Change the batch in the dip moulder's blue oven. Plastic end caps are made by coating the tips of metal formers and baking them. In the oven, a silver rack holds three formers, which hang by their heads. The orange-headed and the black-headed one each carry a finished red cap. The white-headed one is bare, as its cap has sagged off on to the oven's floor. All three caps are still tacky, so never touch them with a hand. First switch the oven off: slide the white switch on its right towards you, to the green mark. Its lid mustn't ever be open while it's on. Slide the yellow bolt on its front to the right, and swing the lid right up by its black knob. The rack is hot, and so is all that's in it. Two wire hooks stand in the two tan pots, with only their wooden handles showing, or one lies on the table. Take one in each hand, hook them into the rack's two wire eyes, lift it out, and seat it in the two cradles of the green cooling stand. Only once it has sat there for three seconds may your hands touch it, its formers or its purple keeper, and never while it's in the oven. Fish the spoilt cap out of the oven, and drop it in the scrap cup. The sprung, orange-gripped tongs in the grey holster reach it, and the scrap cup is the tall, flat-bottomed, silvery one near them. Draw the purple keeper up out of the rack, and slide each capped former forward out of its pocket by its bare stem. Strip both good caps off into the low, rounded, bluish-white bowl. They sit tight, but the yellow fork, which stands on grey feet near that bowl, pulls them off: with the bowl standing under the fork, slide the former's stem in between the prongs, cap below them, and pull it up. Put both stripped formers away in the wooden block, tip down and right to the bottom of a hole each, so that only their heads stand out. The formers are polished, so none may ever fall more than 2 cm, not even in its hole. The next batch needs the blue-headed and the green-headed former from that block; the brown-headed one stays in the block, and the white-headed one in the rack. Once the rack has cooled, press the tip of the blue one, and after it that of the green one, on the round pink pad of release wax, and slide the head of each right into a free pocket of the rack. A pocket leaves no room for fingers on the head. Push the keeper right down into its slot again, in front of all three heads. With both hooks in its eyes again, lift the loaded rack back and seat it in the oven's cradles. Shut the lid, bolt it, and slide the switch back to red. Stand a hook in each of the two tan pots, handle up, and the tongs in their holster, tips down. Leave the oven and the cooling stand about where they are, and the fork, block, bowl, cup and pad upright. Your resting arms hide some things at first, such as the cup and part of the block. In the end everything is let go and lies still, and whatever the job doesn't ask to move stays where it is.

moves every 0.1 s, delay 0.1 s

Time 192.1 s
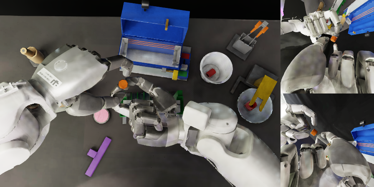C581 R488635275444457571579498561011e592653197 L488625274557582503522481596028e380599209

L500504501
L500504500
L500503500
L500503500
